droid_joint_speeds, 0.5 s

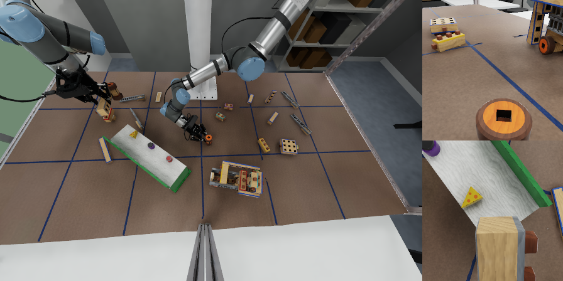R joints 63 -82 132 -116 128 17, 417 -455 312, 0 0 -100, 30 -95 0, 44. L joints -18 -171 -33 -63 -63 -146, 491 27 41, 42 76 -50, 88 -48 0, 31. Camera 857 1 809, -41 7 -91, 6 100 5

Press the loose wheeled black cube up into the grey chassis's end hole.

[0.00, 0.00, 0.00, 0.00, 0.00, 0.00, 0.96, -0.01, 0.10, -0.28, 0.14, 0.00, 0.03, 0.99]
